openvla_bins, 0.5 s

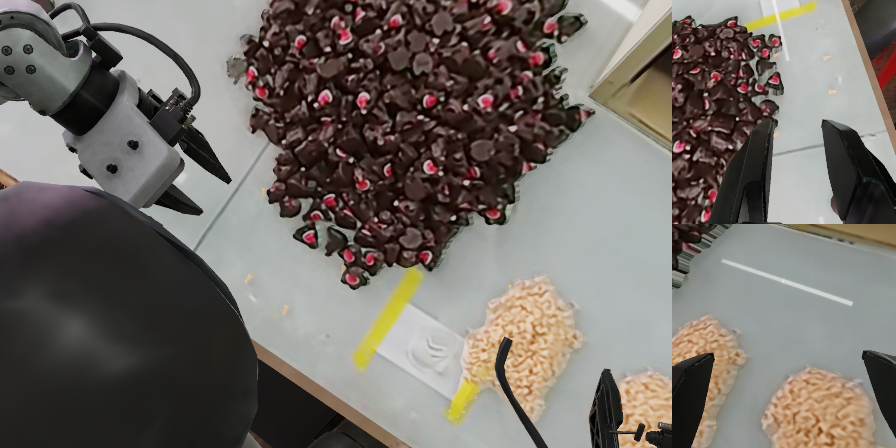R 246 129 594, 15 -68 71, 97 23 1, 82. L -101 -26 606, 59 51 62, -70 71 9, 28. Camera 693, 0 -16 -99

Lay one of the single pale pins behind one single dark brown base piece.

128 128 128 128 128 128 255 141 144 136 148 129 174 61
